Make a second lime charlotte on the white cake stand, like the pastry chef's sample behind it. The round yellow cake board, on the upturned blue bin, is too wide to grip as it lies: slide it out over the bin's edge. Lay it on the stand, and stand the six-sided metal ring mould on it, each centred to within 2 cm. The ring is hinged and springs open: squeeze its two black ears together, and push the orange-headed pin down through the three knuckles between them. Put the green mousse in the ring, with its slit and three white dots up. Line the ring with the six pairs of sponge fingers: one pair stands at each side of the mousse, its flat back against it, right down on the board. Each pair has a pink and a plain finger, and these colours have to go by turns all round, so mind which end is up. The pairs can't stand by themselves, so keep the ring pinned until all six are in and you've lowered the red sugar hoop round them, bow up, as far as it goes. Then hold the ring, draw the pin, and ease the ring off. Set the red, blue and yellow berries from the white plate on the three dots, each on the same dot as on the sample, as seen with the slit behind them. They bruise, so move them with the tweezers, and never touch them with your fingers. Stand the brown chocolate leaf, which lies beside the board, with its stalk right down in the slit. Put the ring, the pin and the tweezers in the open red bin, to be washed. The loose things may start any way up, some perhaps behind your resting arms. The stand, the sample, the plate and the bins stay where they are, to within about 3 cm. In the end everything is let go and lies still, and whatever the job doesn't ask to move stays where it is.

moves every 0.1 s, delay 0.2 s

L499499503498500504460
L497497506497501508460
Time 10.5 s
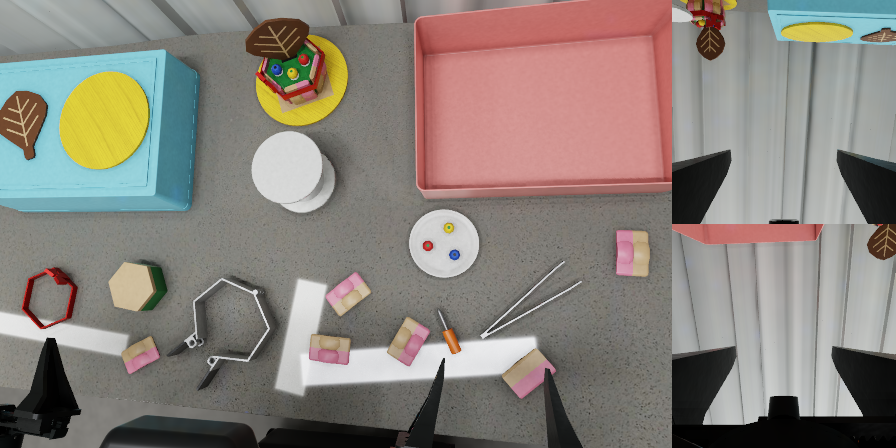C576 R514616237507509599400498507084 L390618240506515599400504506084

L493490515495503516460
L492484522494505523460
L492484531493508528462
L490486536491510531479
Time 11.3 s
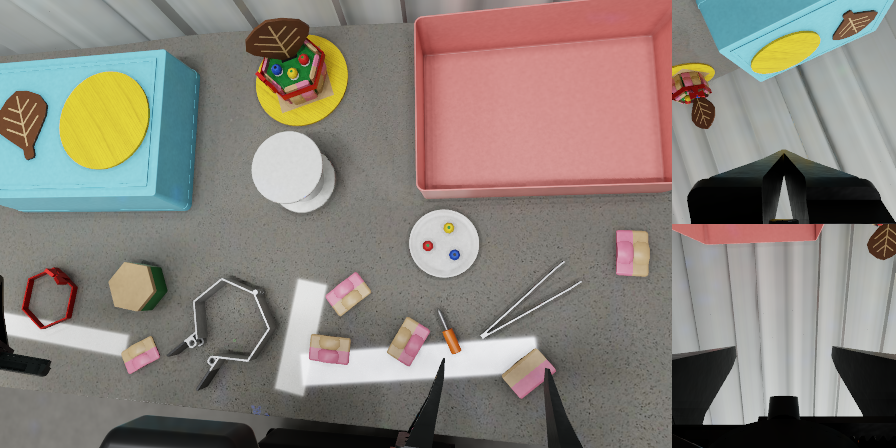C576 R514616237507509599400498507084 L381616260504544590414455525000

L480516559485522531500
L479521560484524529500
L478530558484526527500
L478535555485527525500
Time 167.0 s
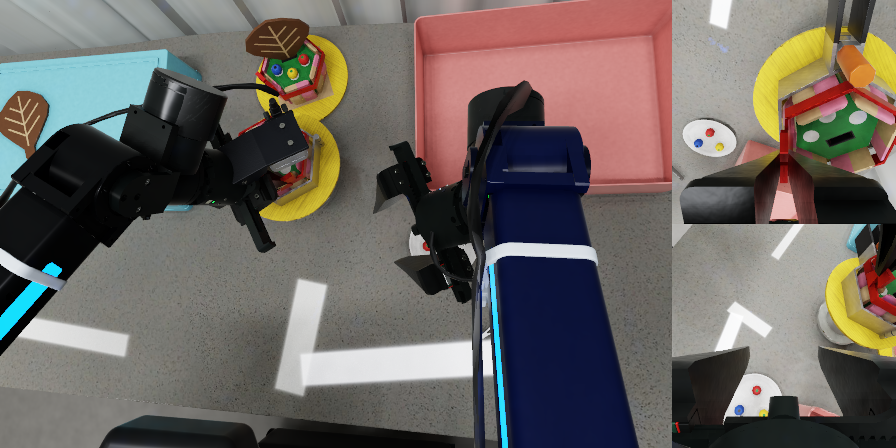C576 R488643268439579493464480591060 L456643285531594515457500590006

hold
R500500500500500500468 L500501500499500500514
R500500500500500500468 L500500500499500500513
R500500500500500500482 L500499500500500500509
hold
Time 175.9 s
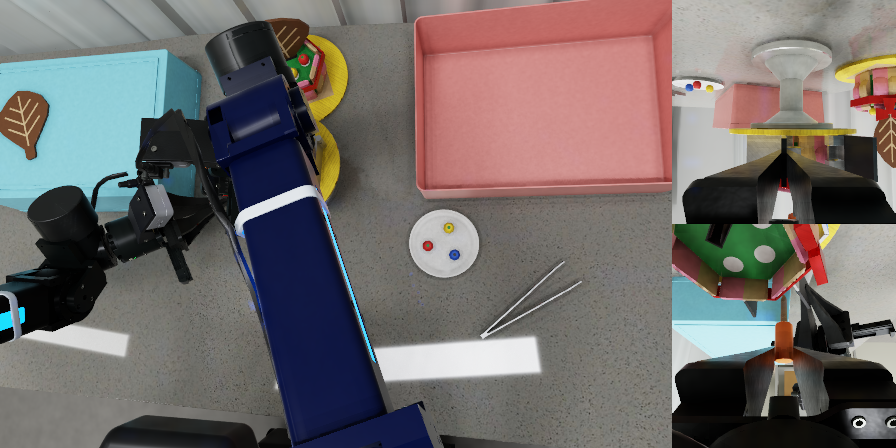C576 R435636289429571501499500400015 L431656283583537541456500590004

R497493501501500500490
R495486503503499500490
R491480517517491497490
R487478530530484493490
R513493537538479488490
R540508538539478484490
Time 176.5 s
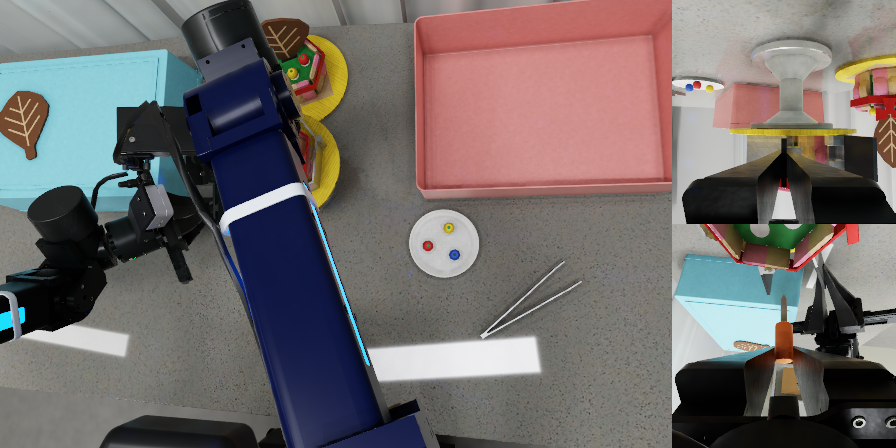C576 R431626295429570509508521402015 L431656283583537541456500590004

R563519537533481484490 L501500498500499500497
R571522533529483485490 L502500497500497500497
R570520524523485487490 L503499496500496500497
R568517522521486488490 L503499497500496500497
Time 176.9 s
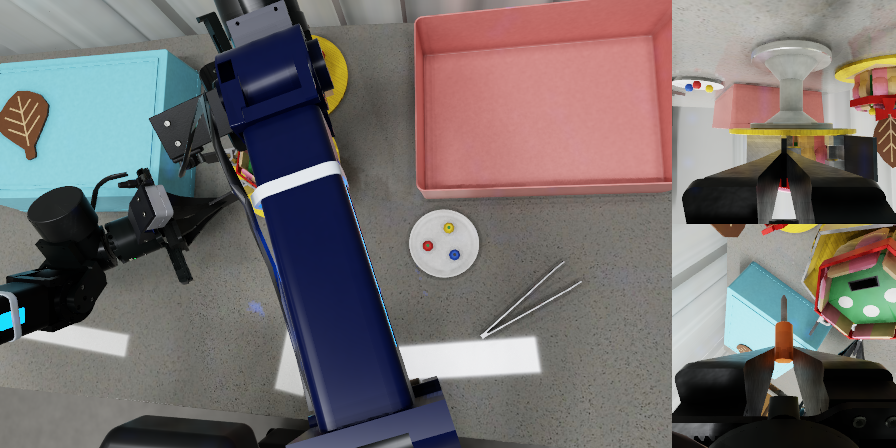C576 R450632307438575522537553423015 L431656282583537542455500589004

R568519519518487489490 L503499497500496500497
R569521516516488489490 L503498496501496500497
R568523514513489490490 L503498496501496500497
R567525513512489491490 L503498497501497500497
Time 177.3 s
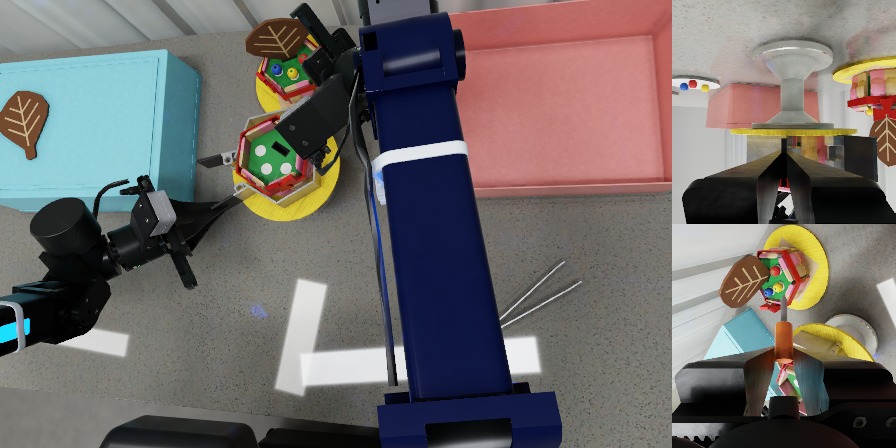C576 R477638315444577531554562443015 L432656281581537546451499587004

R566528510509489491490 L503497497501497500497
R566527508508490491490 L503497497501497500497
R551536504505492493490 L503497496501497500497
R536544501503494495490 L503497496501497500497
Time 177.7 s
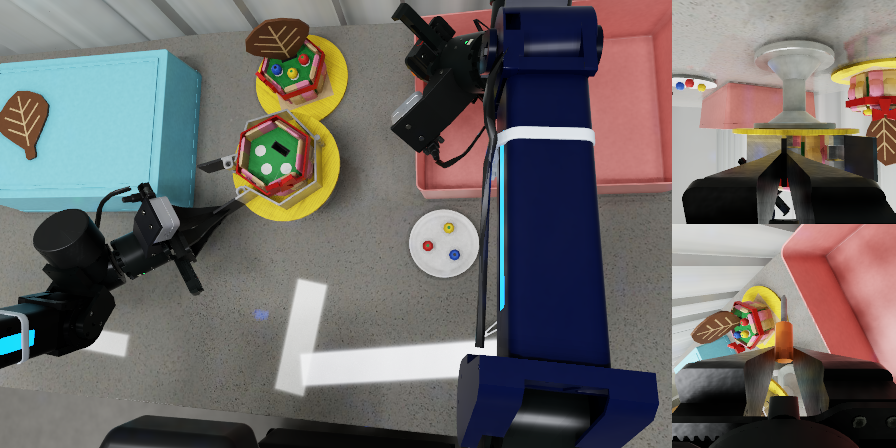C576 R504646321449578537566563459015 L433656279579537549447500585004

R515551499501495498490 L503497498
R503552499501497499490 L502497499
R499546500 L502497500
R500539501 L502497500
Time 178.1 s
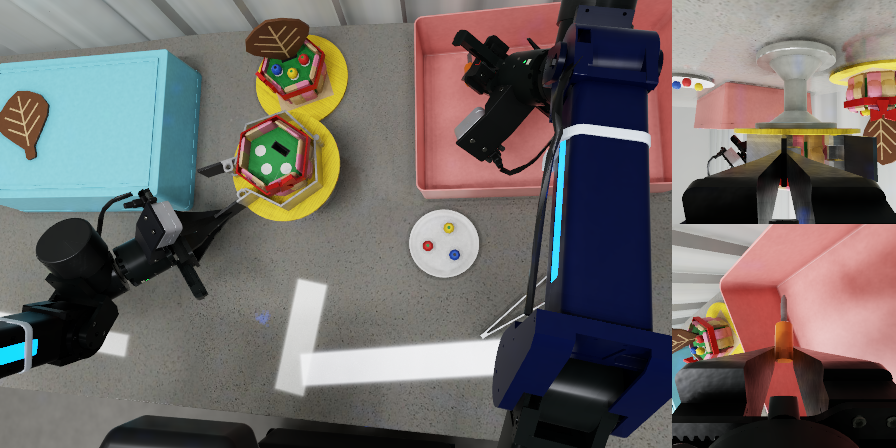C576 R513663321450578536570562464015 L433656279577537551445500583004

R500527500 L502497500
R499520499 L502497500
R500513499 L501497499
R500508498 L501498499
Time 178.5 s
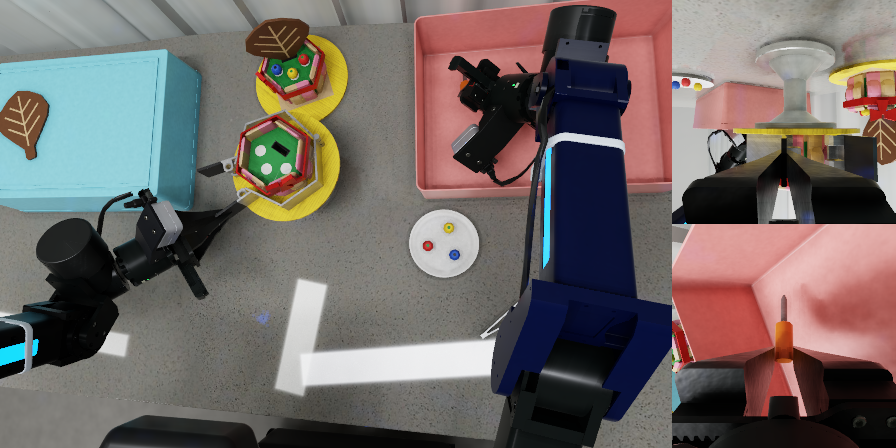C576 R513673321450578537570562465015 L434656279577537552444499583004

R500506497 L501498500
R500505498 L501498500
R500505498
R500505497
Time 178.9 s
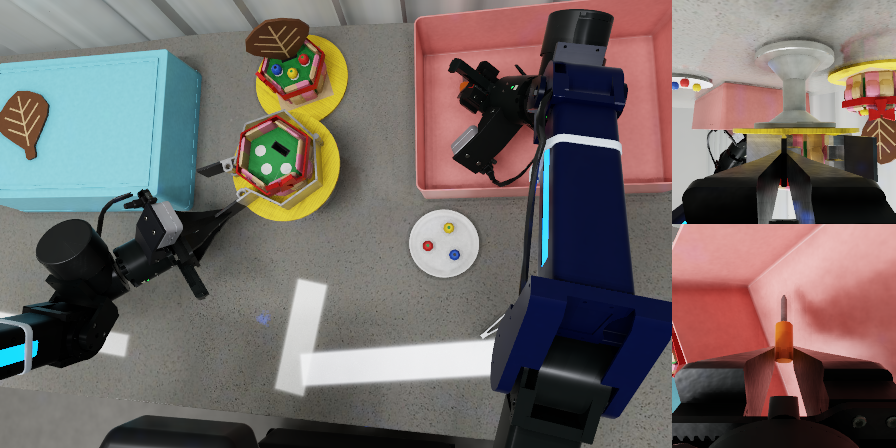C576 R513674321450578537570562465015 L433656279577538552444499583004

R500505498
R500503498
R500502499
hold
hold
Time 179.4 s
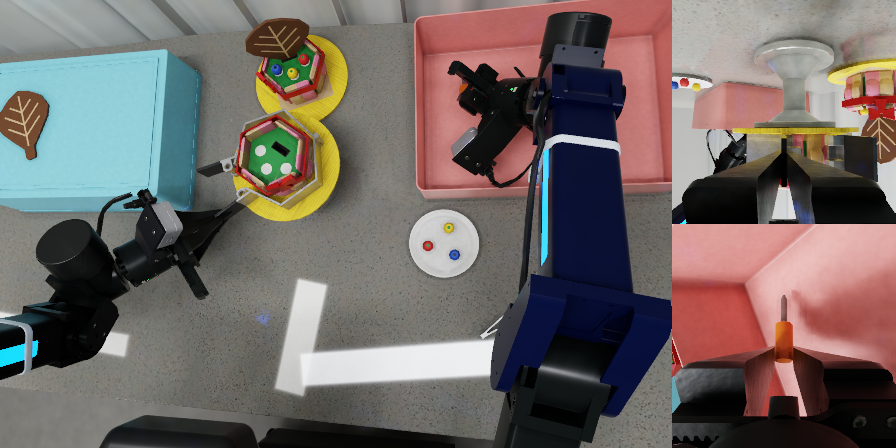C576 R513675321450578536570562465015 L433655279577537552444499583004

hold
L501498499
L501497499500502499497
L501496499
L500496499
L500495500
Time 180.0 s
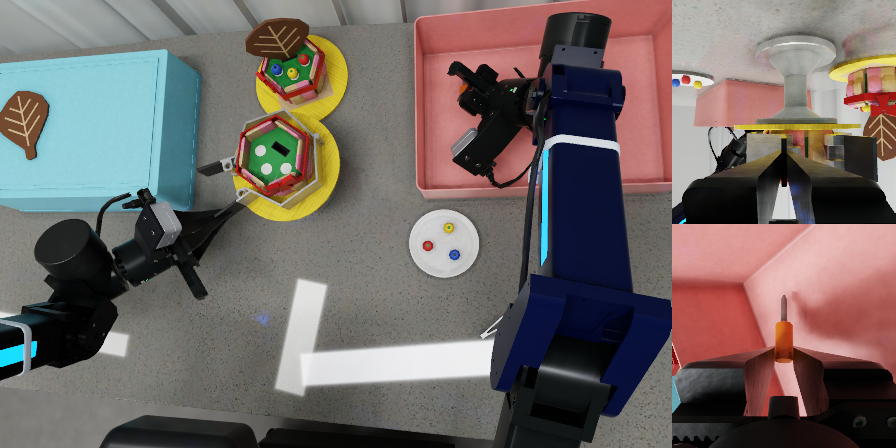C576 R513675321450579536571561465015 L434654278578536551445499584004

L500494500
L499492500
L499491500
L500491499
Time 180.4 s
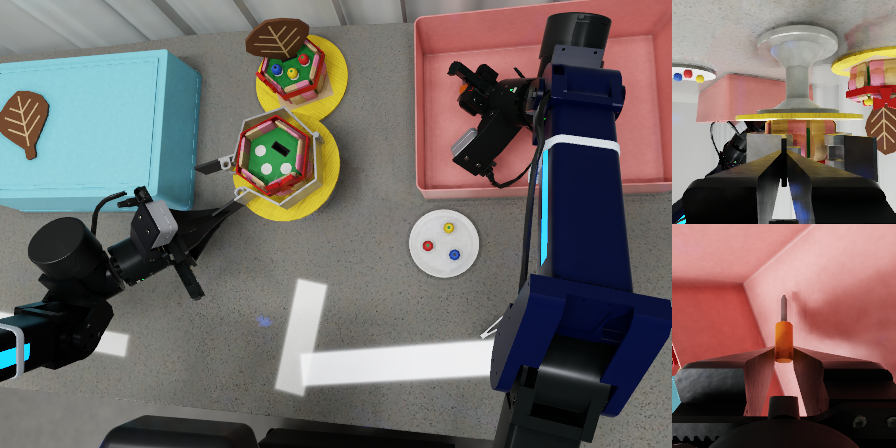C576 R513675321450579536571561465015 L434651279578536551446499584004

L500491499
L499491499
L499491499
L499491499
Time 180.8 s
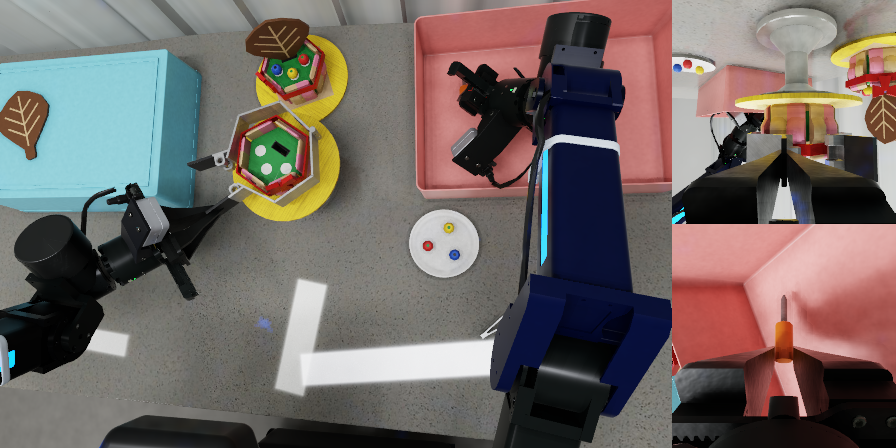C576 R513675321450579536571561465015 L434647279578536551446499584004

L499490499
L500490499
L500490500
L499491500
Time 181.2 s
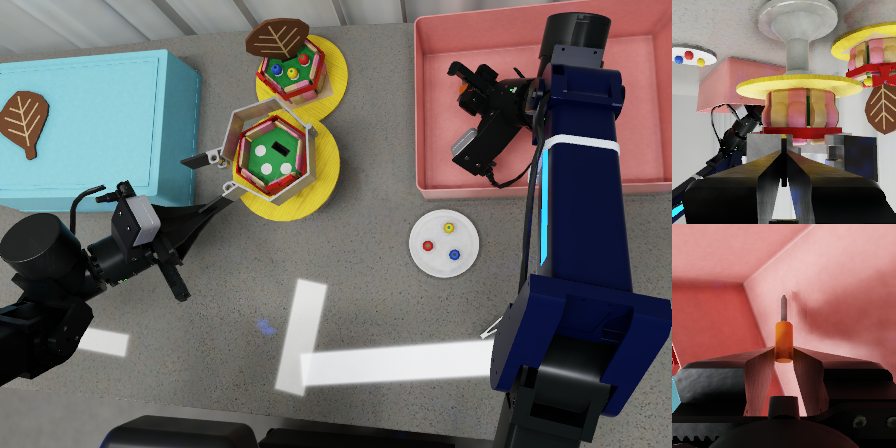C576 R513675321450579536571561465015 L434643278578536551446499584004

L499490500
L499489501
L500489501
L500490500
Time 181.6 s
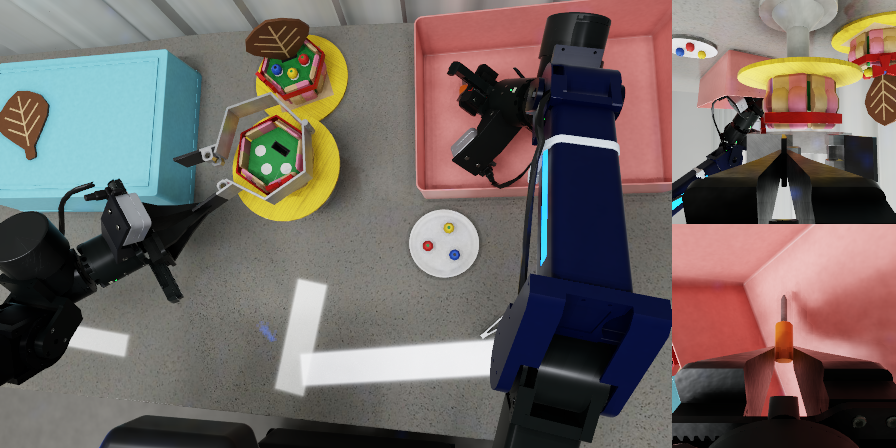C576 R513675321450579536571561465015 L434638278578536551446499584004

L499490500
L499489501
L500489501
L500494501
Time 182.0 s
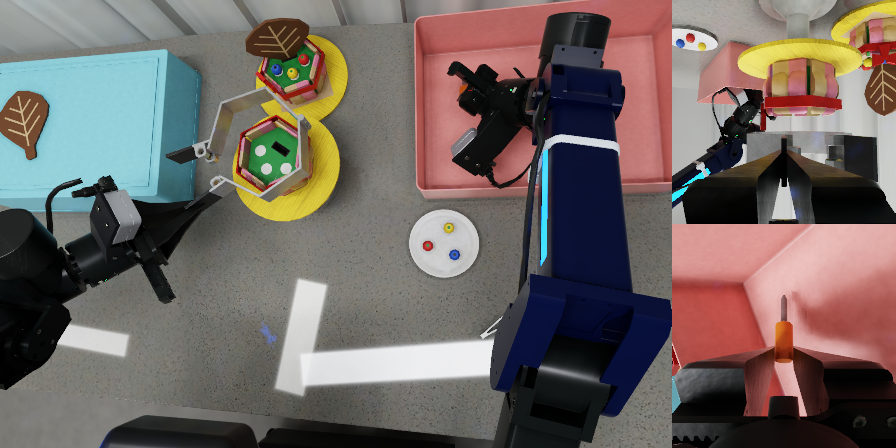C576 R513675321450579536571561465015 L434634278578536551446499584004

hold
hold
hold
hold
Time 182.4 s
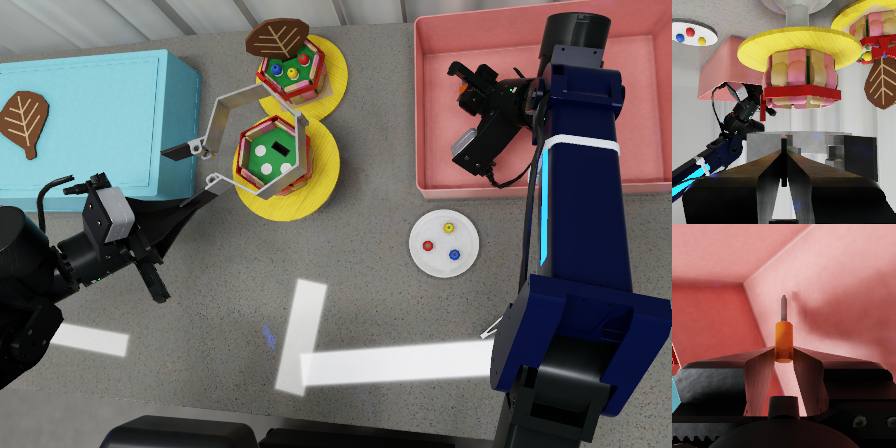C576 R513675321450579536571561465015 L434632278578536551446499584004

R500500500500500500520
R500500500500500500520
R500500500500500500515
hold
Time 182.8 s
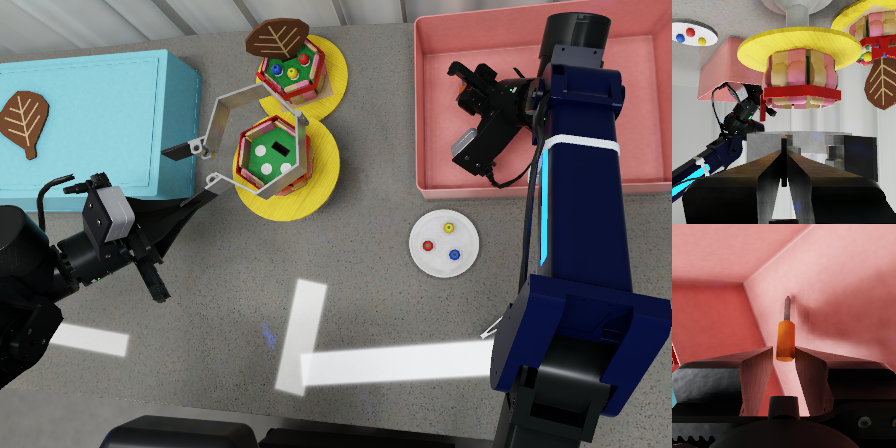C576 R513675321450579536571561465032 L434632278578536551446499584004

hold
hold
hold
R500490500
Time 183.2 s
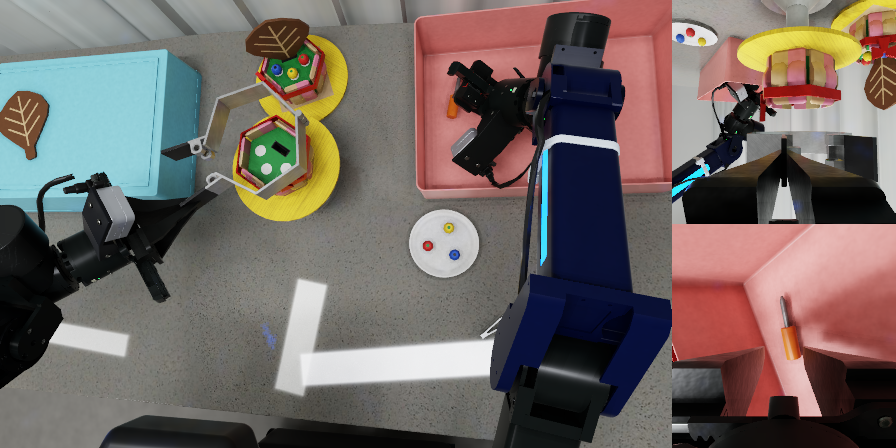C576 R513675321450579536571561465034 L434632278578536551446499584004

R500480500
R501459500
R501443501
R497437489496504502500
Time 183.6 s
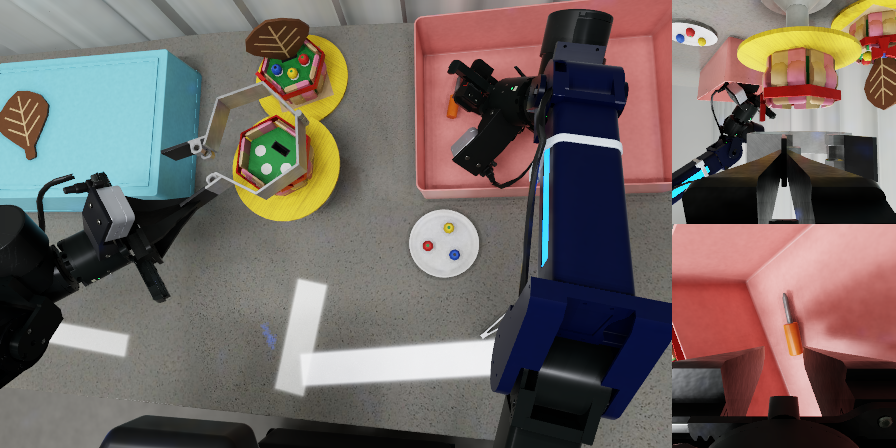C576 R513670320450579535571561464034 L434632278578536551446499584004

R493441475490508503500
R488449456482514505500
R485454445477518506500
R484455440475521506500 L507494496500504500497
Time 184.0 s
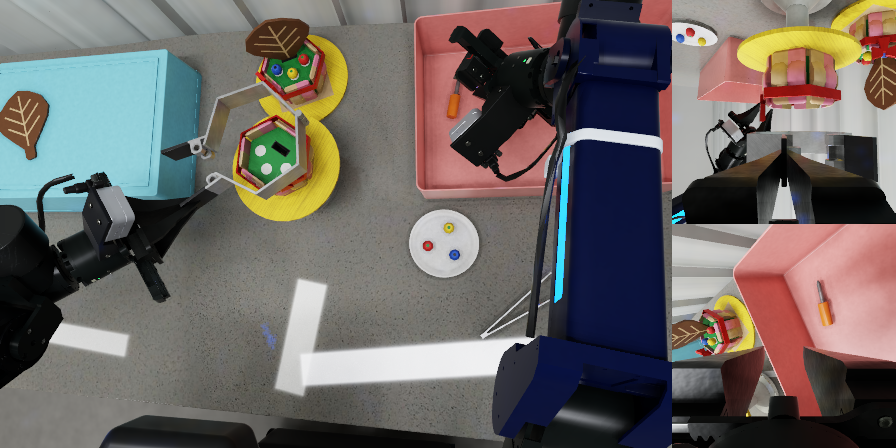C576 R511647312450581532565559453034 L434632278578536551446499584004

R484455439475522505500 L515489491500508500497
R484455439475523503500 L538484477500520500497
R484455438475523502500 L557482464500531499497
R484455437476523501500 L558485461500533499497
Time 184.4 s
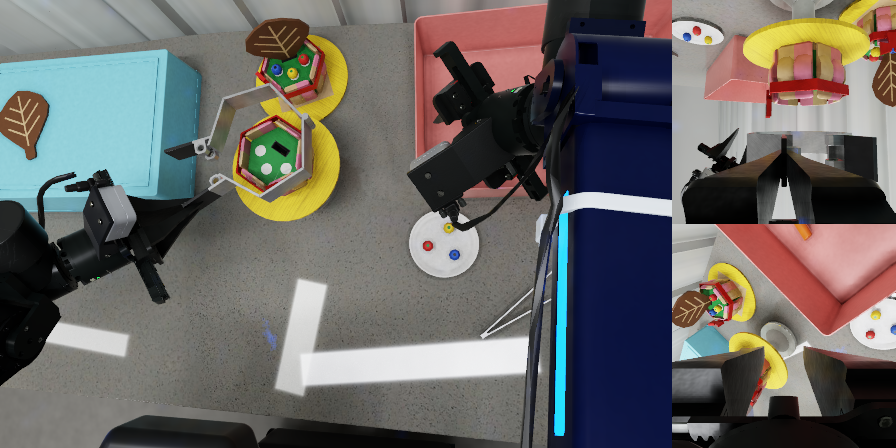C576 R505631293452585521549546426034 L438630277581537546451499587004

R484454437476523501500 L548489464499529500497
R484455437476523499500 L531496475498519501497
R483458437476523498500 L520499482498513500497
R482484453482517498500 L509501490498507500497
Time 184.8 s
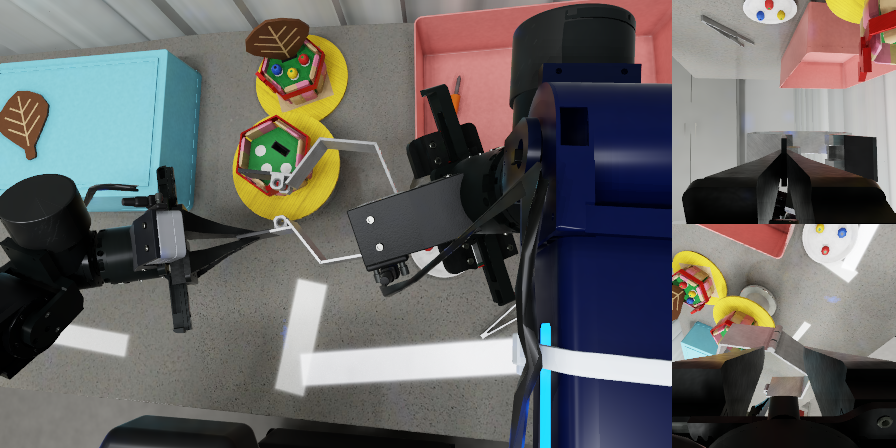C576 R498612267455589506522518404034 L459623264593536511489498599004

R481509470488512498500 L503501494498503500497
R485522489495506499500 L501501496
R488521499501503500500 L501500496
R492513503503502500500 L501500496
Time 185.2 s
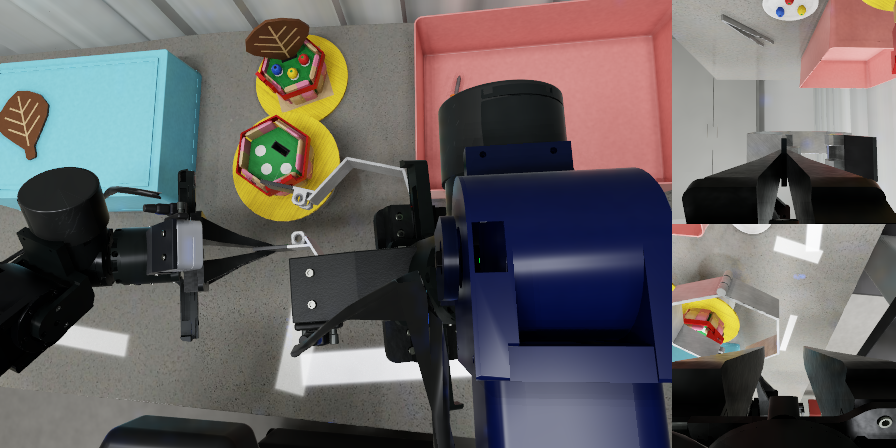C576 R490612253458591494507497400034 L461623263593537507493498600004

R494507503 L501500497
R497501502 L501500497
R499498501 L501500498
R500497501
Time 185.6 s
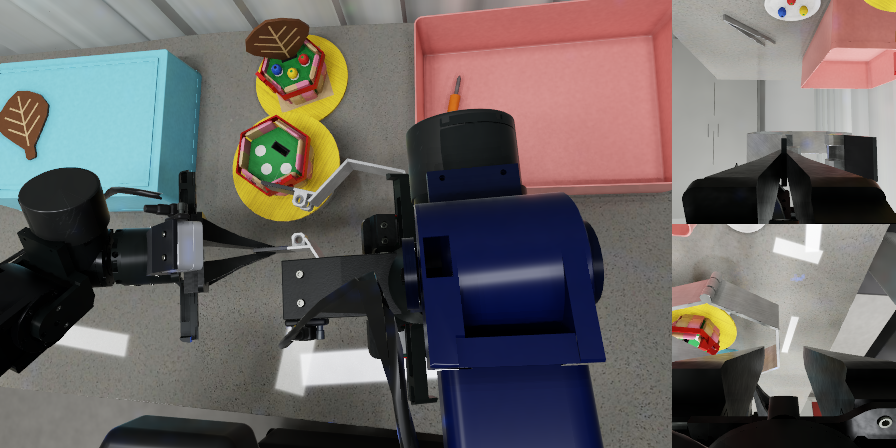C576 R488617253458591496506498400034 L461623262593537506494499600004

R500497500
R500497500
R500498500
hold
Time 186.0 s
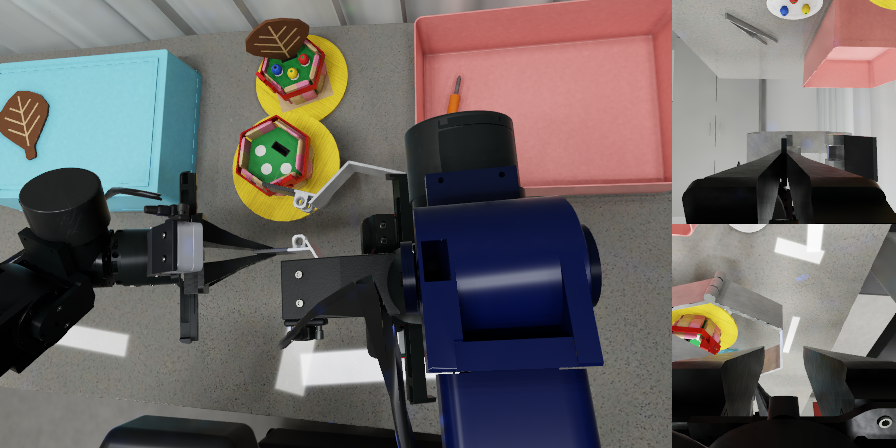C576 R488616253458591497506499400034 L461623262593536505494499600004

hold
hold
R497504500500500501492
R495508500500500501492
R493509501
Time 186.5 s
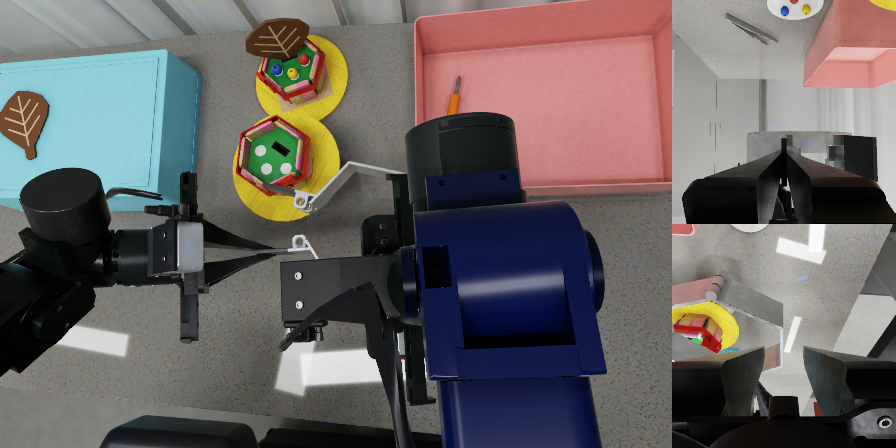C576 R488617253458591498505500400031 L461623262593536505494500600004

R493508501
R494507501
R495506501
R495506501
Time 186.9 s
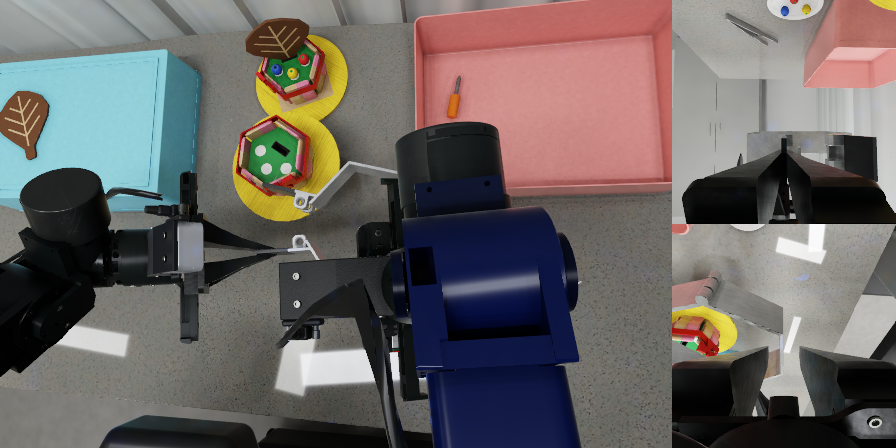C576 R486620253458591497505500400027 L461623262593536505494500600004

R495506500
R496504500
R497502500
R498500500
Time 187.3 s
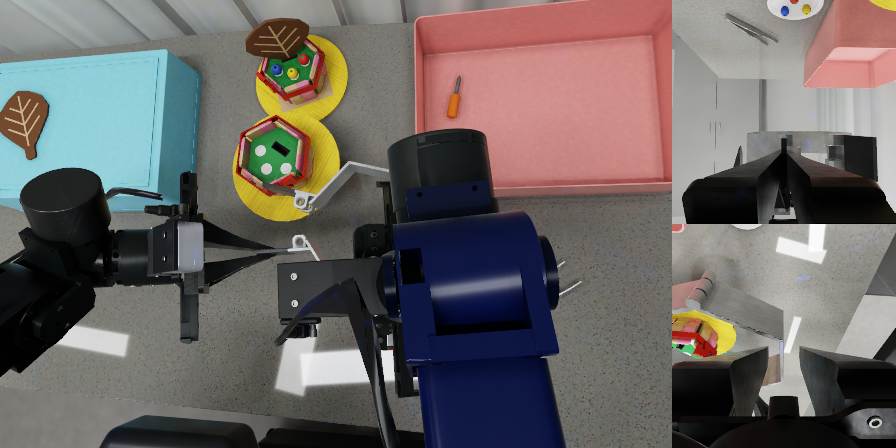C576 R485623253458591497505500400027 L461623262593536505494500600004

R498499500
R498499500
R498499500
hold
R499500500500500500474
R499500500500500500474
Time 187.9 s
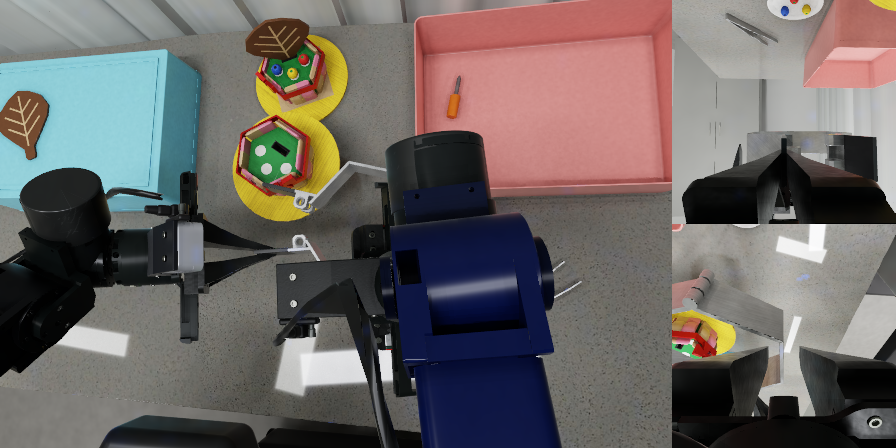C576 R485623253458591497505500400027 L461623262593536505494500600004

R500500500500500500488
hold
hold
hold
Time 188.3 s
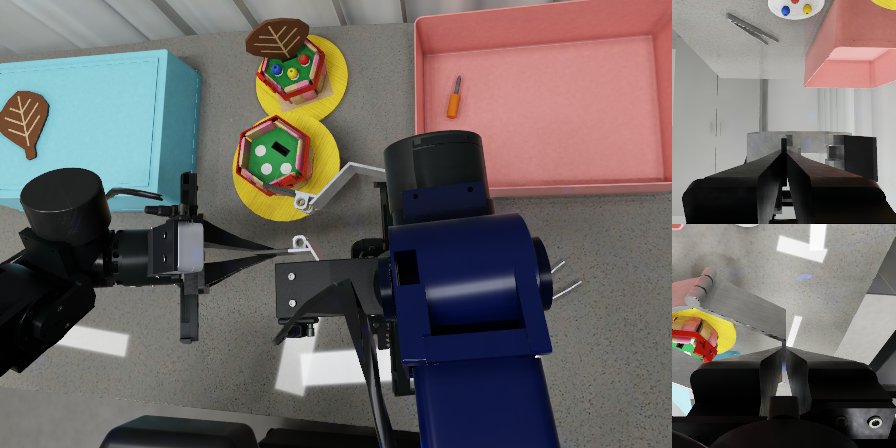C576 R485623253458591498505500400003 L461623262593536505495500600004

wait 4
L500500500501500500523
L500500500501500500523
L500501500500500500515
L499502500
L499502500
L499502500
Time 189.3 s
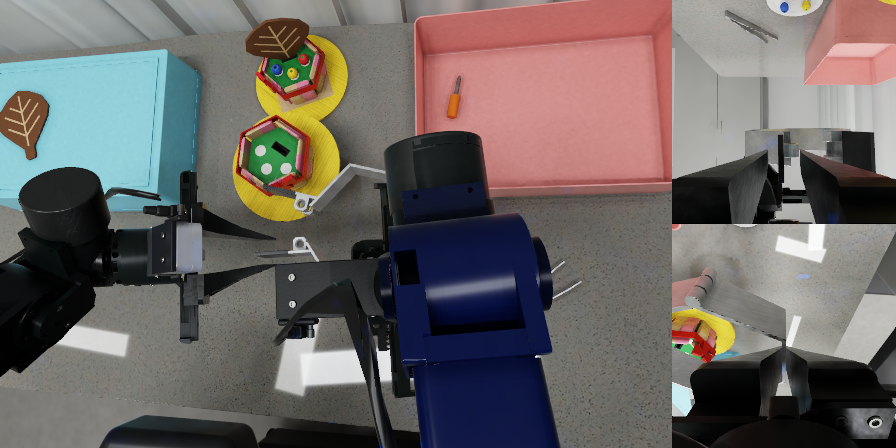C576 R485623253458591497505499400003 L461623262593535505495499600025

L499502500
R502501501 L493500500
R503501502 L488497500
R513507511500507500498 L471496505500495503500
R522512520500514500498 L458496510501492504500
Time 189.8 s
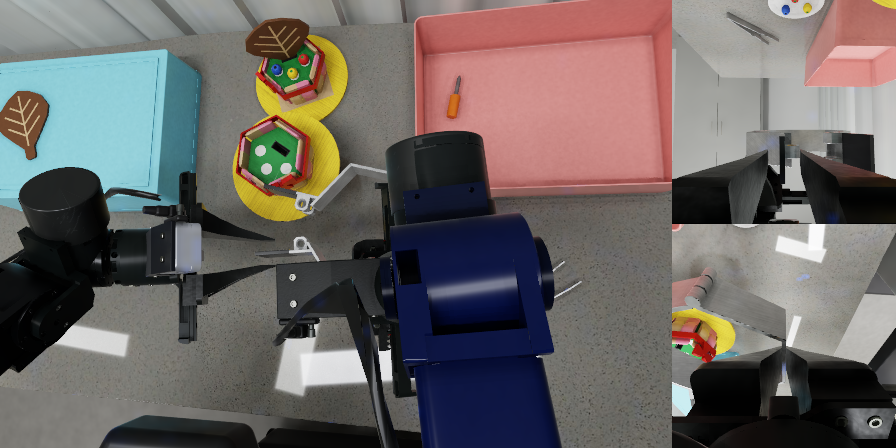C576 R485623253458591497505499400003 L459623262593536505495500600025

R535519536501525500498 L444505521501484508500
R541523546501533500498 L438514527501479512500
R546526552501538500498 L435517532501476514500
R547525554501539500498 L434517533501476514500
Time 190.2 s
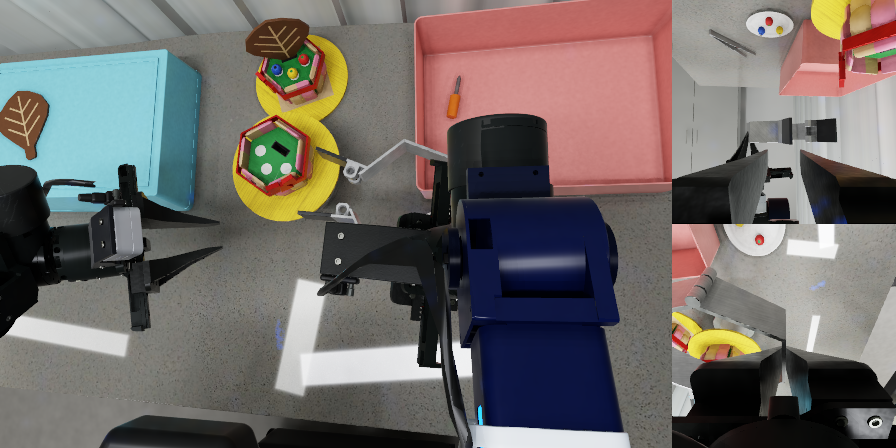C576 R497630264459591509478499403003 L440623270587544522476498597025

R548524555501539500498 L433517533501476514500
R549524555501539499498 L433516533501475514500
R549524554501539499498 L442514529501478513500
R550524554502539499498 L450511526501481511500
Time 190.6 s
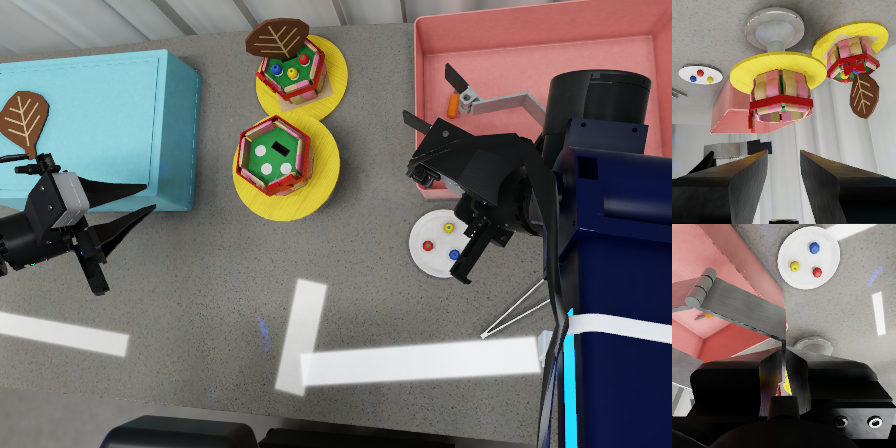C576 R516640283468591526434498425003 L414629282567557548448490585025

R550524554502540499498 L465507518501487507500
R551525554502540499498 L476505513501491505500
R541533542501532499498 L488502507501495502500
R530540530501524499498 L495501504
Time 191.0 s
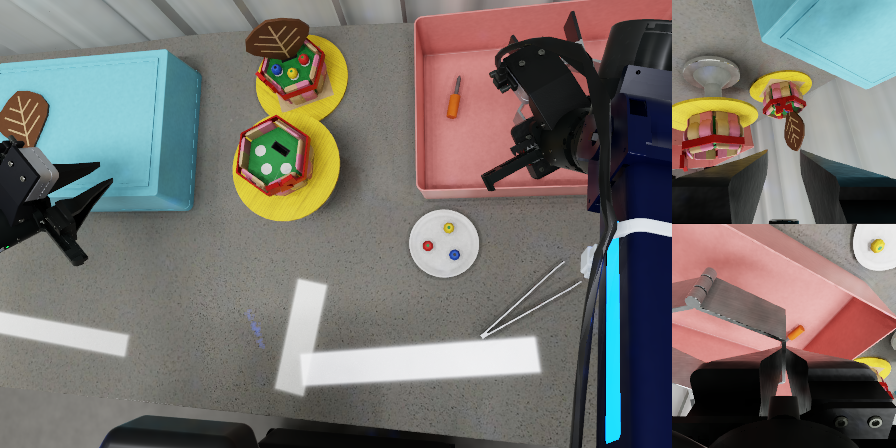C576 R534650303484591539407499464003 L399633289550563559435483574025

R516546516501513499498 L498500502
R508547509502506498498
R506540506502502498498
R506534506502502498498
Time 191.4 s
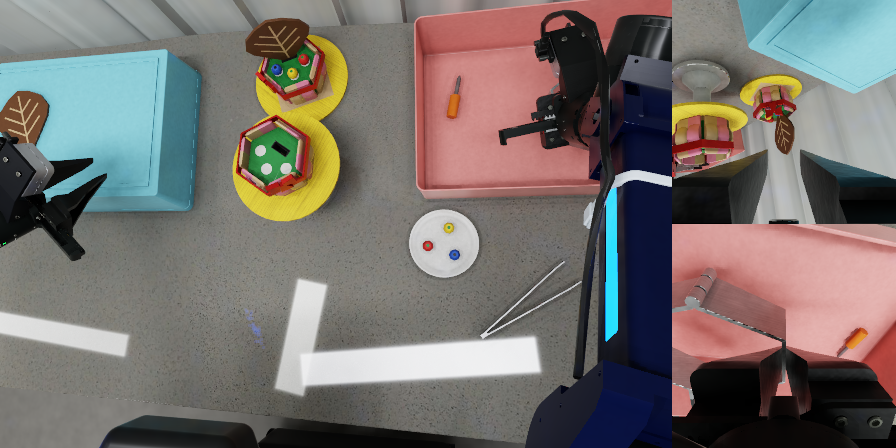C576 R540667309491591540402498483003 L399633290549563560434482573025

R506523506503502498498
R505516506503501498498
R504508505502501498498
R504503504
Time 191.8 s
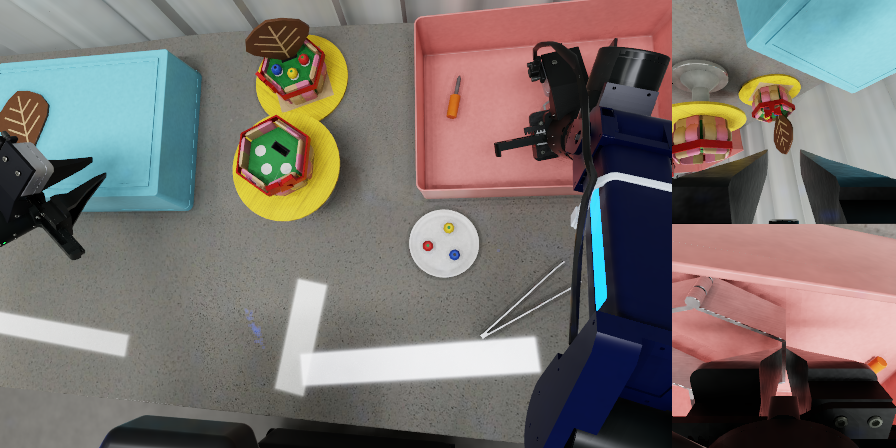C576 R540677309491591540401498484003 L399633290549563561434482573025

R504501504
R503501504
R504501504
R504501503
R503501503
R502501502
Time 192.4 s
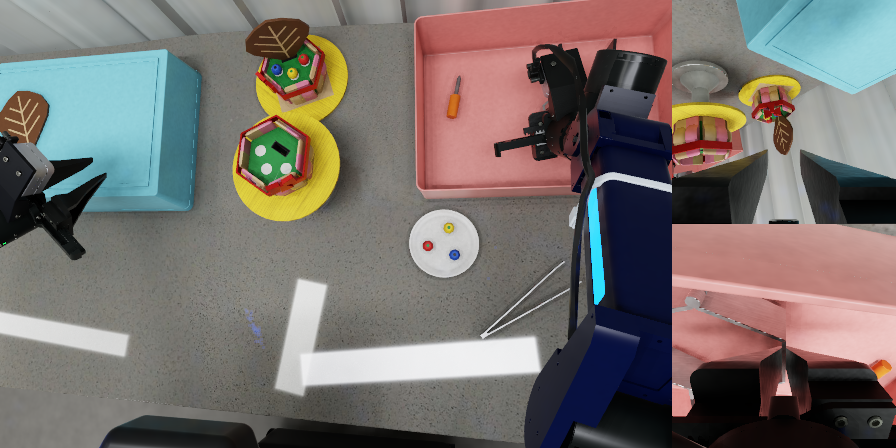C576 R541678310492591541401499484003 L398633290549563561434482572025

hold
hold
hold
hold
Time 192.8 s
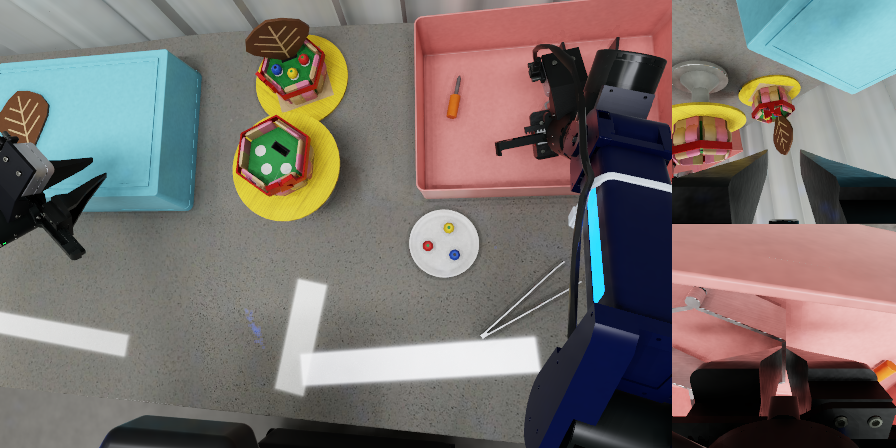C576 R541678310493591541401500484003 L398633290549563561434482572025

R500500500500500500532
R500500500500500500532
R499500499500500500522
R499501498
R499501498
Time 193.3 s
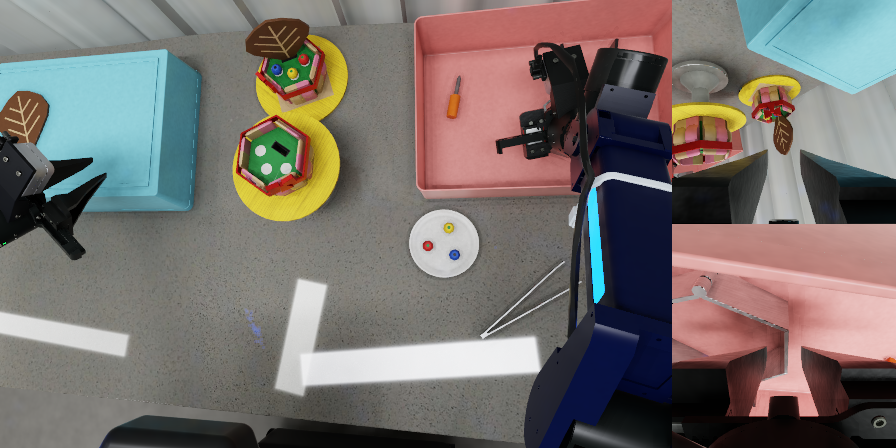C576 R542678311494590542401500484033 L398633290549563561434482572025

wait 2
R500491498
R500481499
R500463500
R500449501
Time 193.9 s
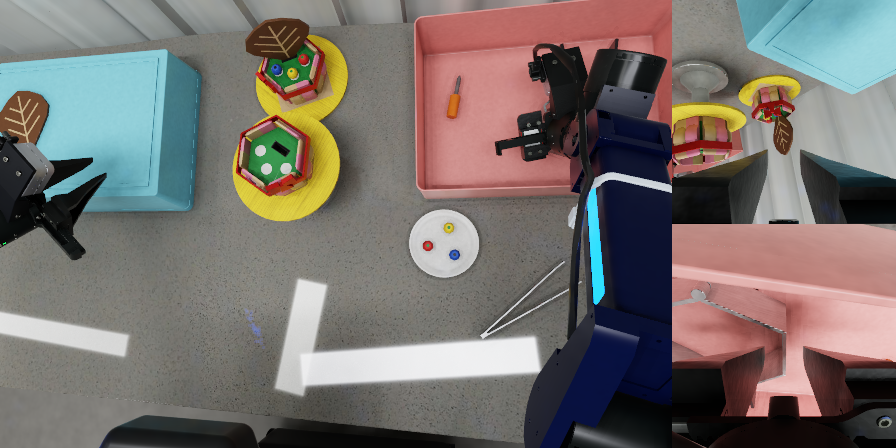C576 R541676310493591541401500484033 L398633290549563561434482572025

R499445491500505499500
R497449479498510498500
R496468464498518497500
R495484454498524496500
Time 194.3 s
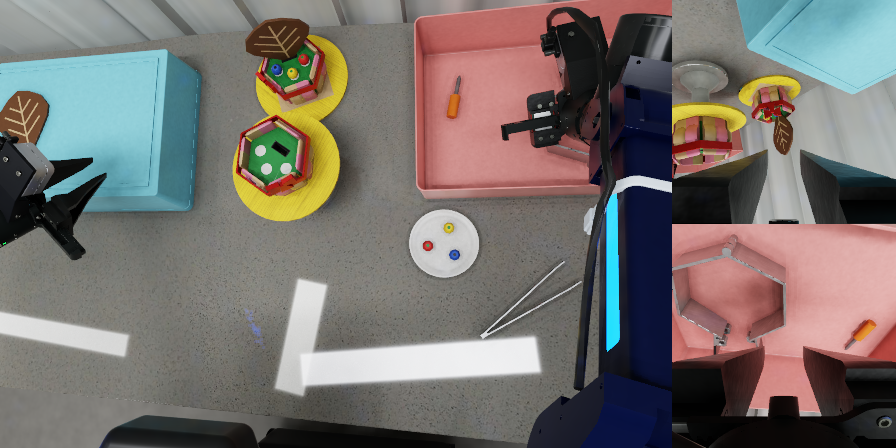C576 R541658308496590543401501488033 L398633290549563561434482572025

R496495451501528495500
R498497453505529494500
R499504454508530494500
R499509453510531494500
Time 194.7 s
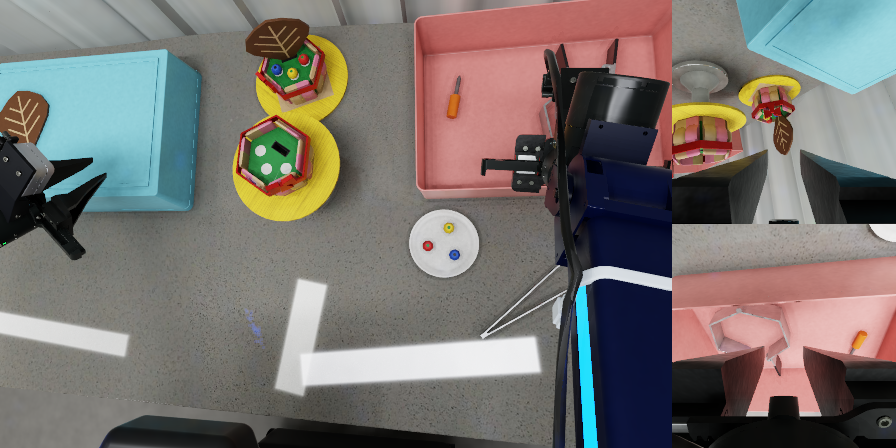C576 R538653289512592538401506516033 L398633290549563561434482572025

R498518452513531494500
R499524452515531493500
R500530454518530493500
R500532456520529493500
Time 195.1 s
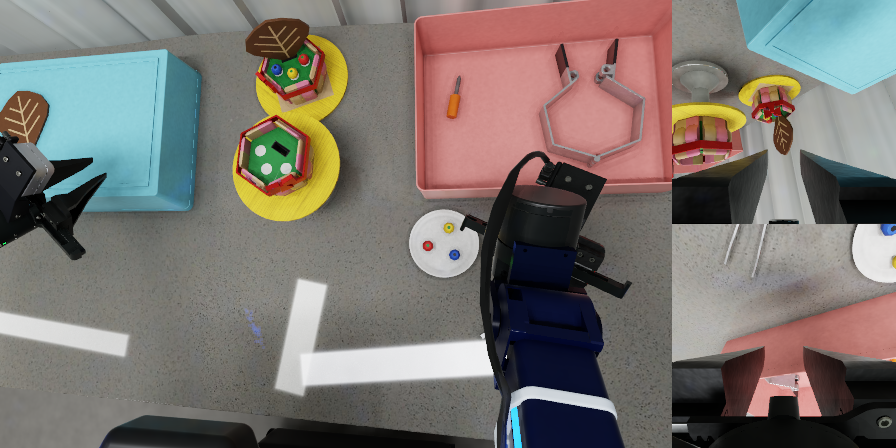C576 R535662265536586538417511555033 L398633290549563561434482572025

R501528469518523495500
R502524480515517496500
R504514493511511497500
R504508498507506498500
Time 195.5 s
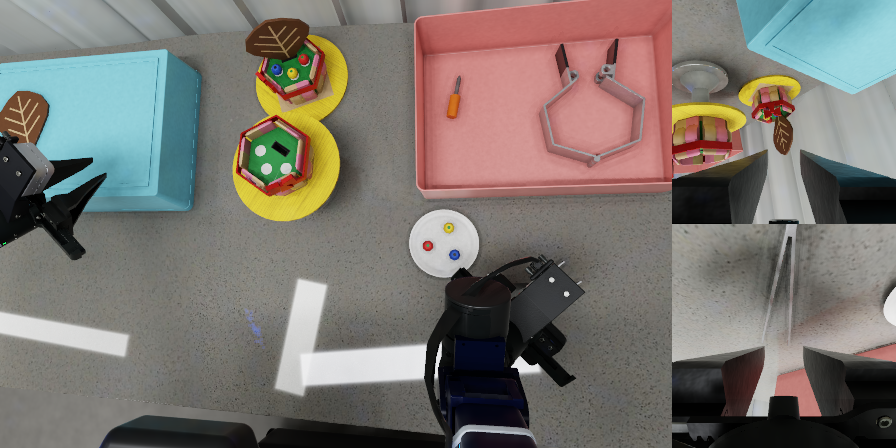C576 R534676250551576539436504577033 L398633290549563561434482572025

R503501501504503498500
R503499499
R503498499
R503498499
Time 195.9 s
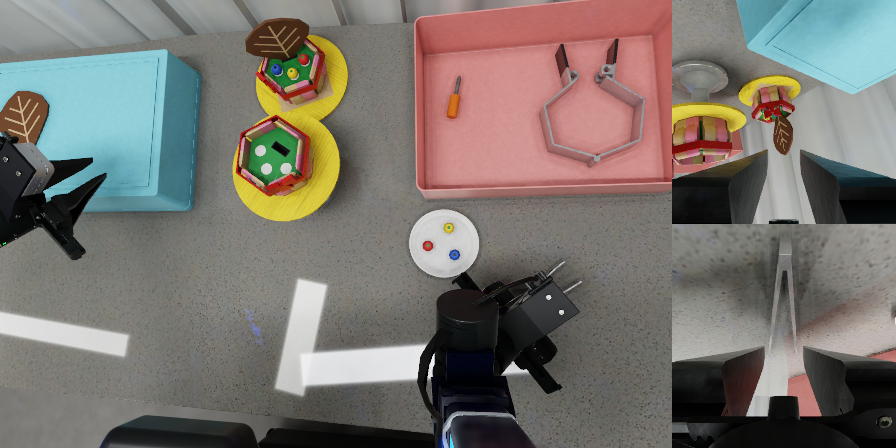C576 R534678249554574541439500580033 L398633290549563561434482572025

R503498498
R503498498
R502499499
hold
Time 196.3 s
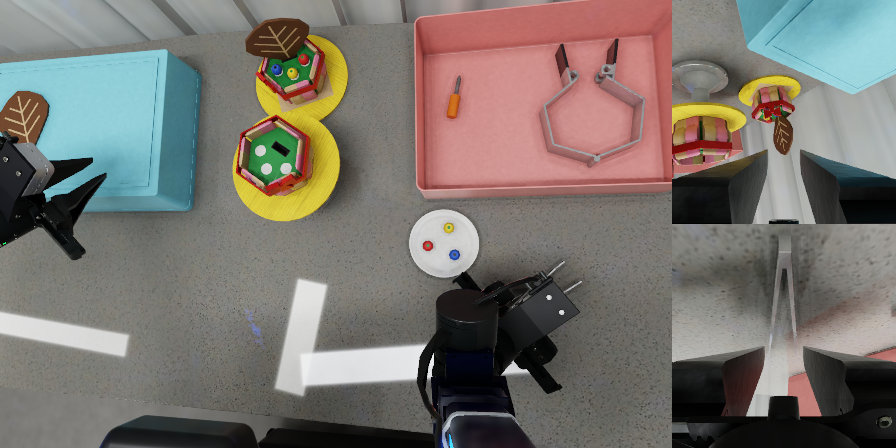C576 R534678249554573541440501580033 L398633290549563561434482572025

hold
hold
R500505500500500500513
R500510500500500500513
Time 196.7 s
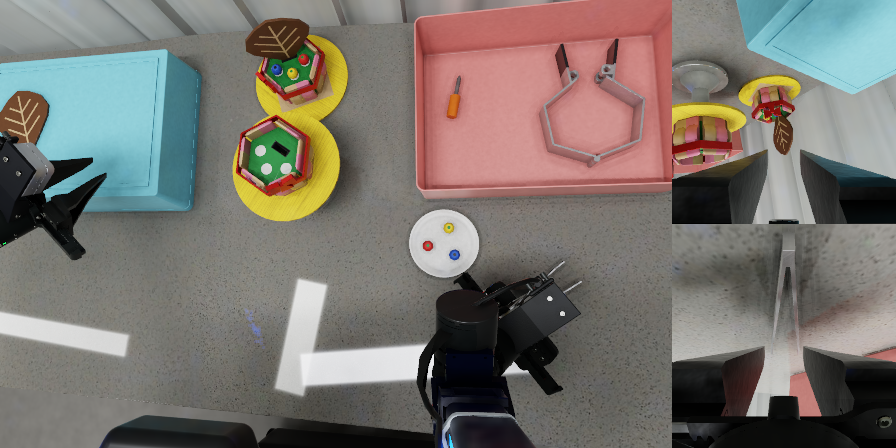C576 R535678249555573541440501580033 L398633290549563561434482572025

R500511500500500500506
R501506500
R501505501
R500507500
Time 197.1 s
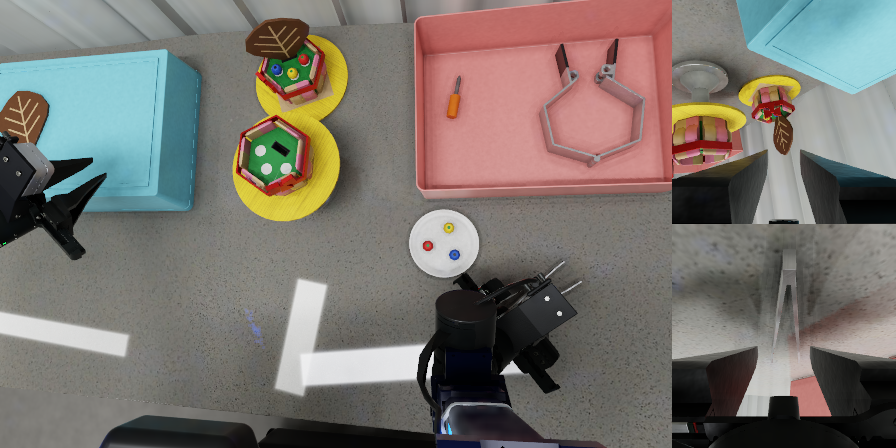C576 R535681249555573541440500580045 L398633290549563561434482572025

R500508499
R500508500
R500507500
R500505500
